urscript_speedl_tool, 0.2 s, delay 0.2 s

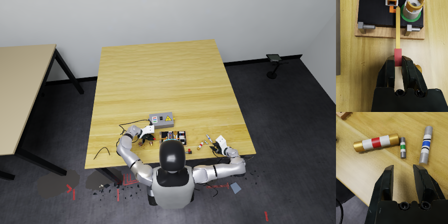R 286 1143 446, -53 63 57, 74 1 67, 25. L -118 1142 497, 64 77 -1, 3 -4 -100, 10. Camera 1181, -1 85 53, 100 1 0

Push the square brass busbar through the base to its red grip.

speedl(in_tool([0.000, 0.000, 0.000, 0.00, 0.00, 0.00]), a=5) # right
rq_move(175) # right
speedl(in_tool([0.001, -0.004, 0.002, 0.02, 0.01, 0.01]), a=5) # left
rq_move(255) # left
